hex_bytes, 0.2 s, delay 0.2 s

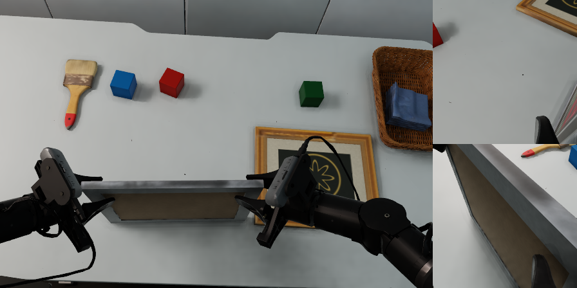R 93 628 200, -77 52 38, 49 9 87, 39. L -165 640 195, 65 61 45, 56 2 -83, 38. Camera 852, 5 91 42, 100 -6 0

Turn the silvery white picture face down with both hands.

80281F8147CC8068699AF8037DC81380A8127C69B5
